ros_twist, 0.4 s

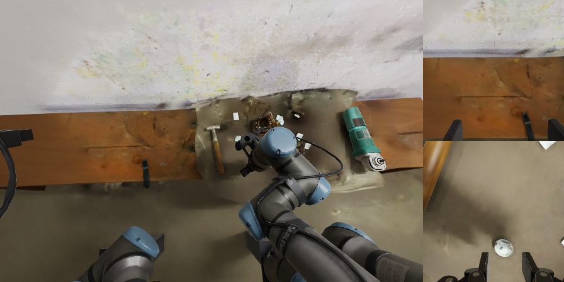R 357 -211 47, 0 -1 -100, 56 -83 0, 38. L 375 355 423, 50 0 -87, 1 -100 0, 87. Camera 240 -38 736, 33 -2 -95, -4 -100 1

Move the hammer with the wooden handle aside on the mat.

right_twist: {linear: {x: 0.105, y: 0.089, z: 0.033}, angular: {x: 0.01, y: 0.00, z: -0.31}}
right_gripper: {position: 0.038}
left_twist: {linear: {x: 0.000, y: 0.000, z: 0.000}, angular: {x: 0.00, y: 0.00, z: 0.00}}
left_gripper: {position: 0.088}
